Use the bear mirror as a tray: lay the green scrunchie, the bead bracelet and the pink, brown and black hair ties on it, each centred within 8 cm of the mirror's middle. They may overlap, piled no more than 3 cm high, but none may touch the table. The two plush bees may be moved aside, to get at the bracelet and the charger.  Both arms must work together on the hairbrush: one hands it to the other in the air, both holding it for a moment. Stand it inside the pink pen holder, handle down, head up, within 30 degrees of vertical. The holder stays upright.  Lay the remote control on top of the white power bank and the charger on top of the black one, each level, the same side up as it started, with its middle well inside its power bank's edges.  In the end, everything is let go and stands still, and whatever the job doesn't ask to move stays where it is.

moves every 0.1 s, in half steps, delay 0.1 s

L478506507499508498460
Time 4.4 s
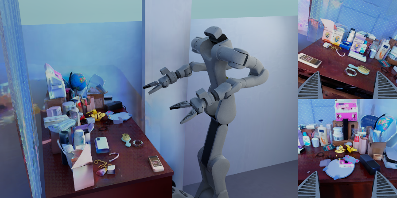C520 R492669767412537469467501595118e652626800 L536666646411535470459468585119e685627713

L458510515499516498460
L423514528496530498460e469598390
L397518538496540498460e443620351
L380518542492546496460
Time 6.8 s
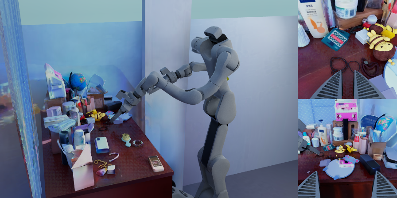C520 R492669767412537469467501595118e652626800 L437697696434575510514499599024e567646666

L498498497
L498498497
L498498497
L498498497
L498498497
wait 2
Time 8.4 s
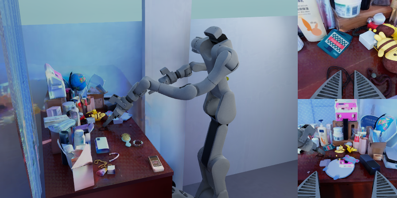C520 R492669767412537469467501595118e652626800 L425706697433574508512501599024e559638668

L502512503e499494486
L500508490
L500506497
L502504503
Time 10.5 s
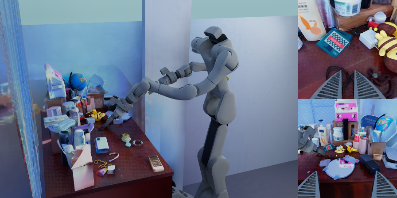C520 R492669767412537469467501595118e652626800 L424707697433574507513501599024e559637666

L505508503
L505508503
L505508503
L505508503
L505508503
L505508503
L505508503
L505508503
L505508503
L505508503
L505508503502500499484
L505508503502500499484
L506508501502500499495
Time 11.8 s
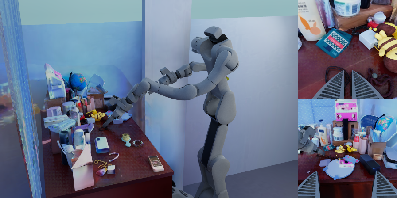C520 R492669767412537469467501595118e652626800 L424707697433574508513501599011e559637666

L506506501
L506506501
L506508501
L506490501
L506470501
L506444511
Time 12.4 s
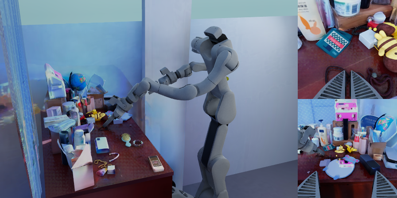C520 R492669767412537469467501595118e652626800 L425707697433574508513501599009e559637666

L505426519
L505432529
L506444533
L507460528
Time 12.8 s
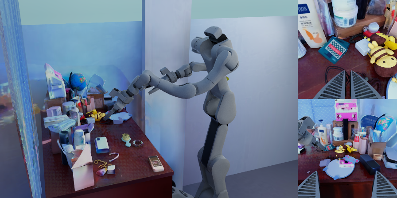C520 R492669767412537469467501595118e652626800 L426695700433574508512501599009e558636668

L505470522e492488496
L503484510e494490489
L498492494
L498496497
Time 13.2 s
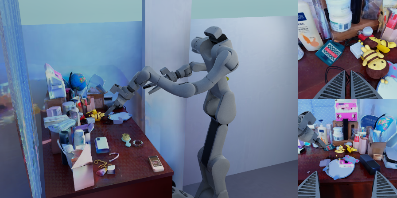C520 R492669767412537469467501595118e652626800 L427690704434574508513500599009e557635668

hold
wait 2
L496498521
L492500542
L499498580
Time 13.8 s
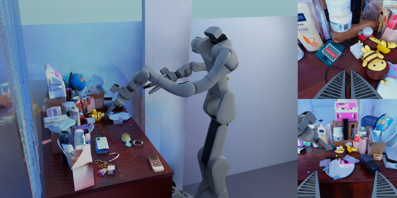C520 R492669767412537469467501595118e652626800 L426690706434574508513500599009e556634670

L509498598500504500500
L537500611e506514543
L559502604500504500500e522530541
L570510595500506500500
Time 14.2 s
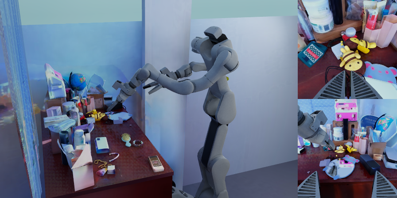C520 R492669767412537469467501595118e652626800 L430689724433574509514501599009e556635678

L578522592502506499500
L557544562
L534564534e521524491
L512560506e507508474
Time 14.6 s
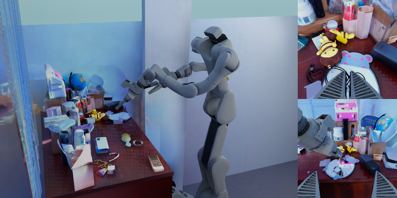C520 R492669767412537469467501595118e652626800 L442694740434574512518500598009e563643685

L500552487
L497534490
L499526498
L499516498e494494487
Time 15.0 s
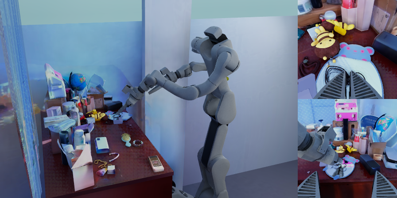C520 R492669767412537469467501595118e652626800 L443703740434574512517500598009e564644681

L499508496e494494487
L495498491
L499498496
hold
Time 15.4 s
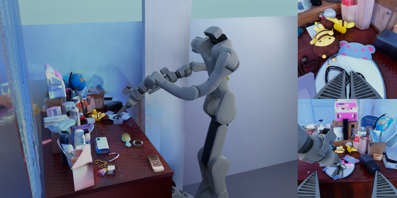C520 R492669767412537469467501595118e652626800 L443705740434574511517500598009e563644680

hold
hold
hold
hold
hold
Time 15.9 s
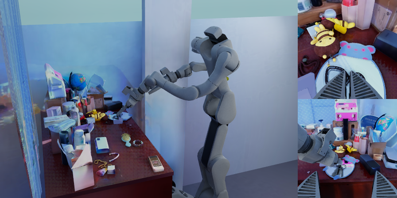C520 R492669767412537469467501595118e652626800 L443705739434574511517500598009e563644679

hold
L500500500500500500512
L500498500500500500512
L500478500500500500508
L500456500e485484491
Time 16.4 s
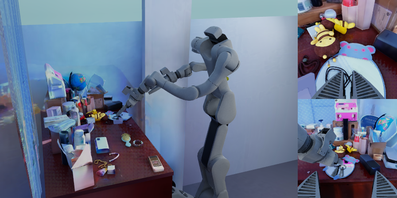C520 R492669767412537469467501595118e652626800 L443704739434574511517500599019e563643679

L502436486e485482481
L496426457
L505446417
L516468391
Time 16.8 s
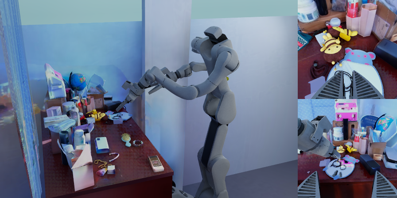C520 R492669767412537469467501595118e652626800 L443693734434574512517499599019e562642675

L523494367
L525504368498502497500e531502404
L527508366e533486390
L521502356
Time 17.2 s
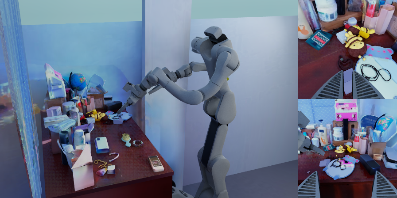C520 R492669767412537469467501595118e652626800 L448690711435575513518499598019e568644659

L518498355
L522500360
L525502361496498498500e548448396
L524498359e551434396
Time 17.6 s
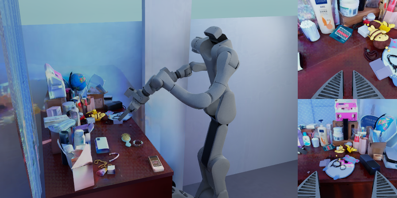C520 R492669767412537469467501595118e652626800 L453691684435575513518499598019e577639640

L517494351
L520494354
L520498354497498500500
L520496354e551420439
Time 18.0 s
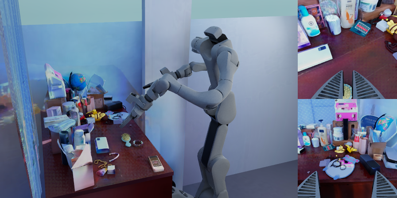C520 R492669767412537469467501595118e652626800 L458691659436576513518499598019e588627623

L522498350e546420448
L520494344496498501500
L518504355
L517512364
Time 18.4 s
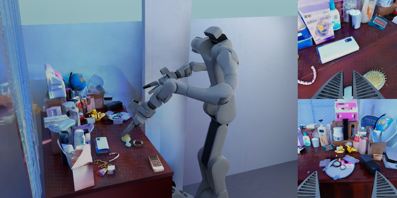C520 R492669767412537469467501595118e652626800 L462692633436576513519499598019e597614613

L515516386497498500500
L512518406
L506512437
L504508453
